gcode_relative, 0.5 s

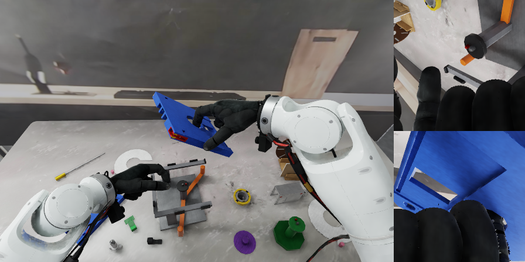R 446 -33 341, -34 74 -58, -93 -36 8, 58, tips -17 -112 192, 0 -185 201, 2 -129 114, 45 -151 89, 21 -128 75. L 400 73 205, -4 -97 -25, 82 11 -56, 29, tips -26 142 205, -24 170 193, -16 130 115, -2 131 104, 11 127 97. Camera 86 -10 711, 72 0 -70, 1 -100 1

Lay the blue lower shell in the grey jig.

T1 G91 G1 X0.0 Y0.0 Z0.0 A0.0 B0.0 C0.0 S45.1
T2 G91 G1 X49.3 Y-30.2 Z19.5 A-32.0 B20.0 C-4.5 S32.2
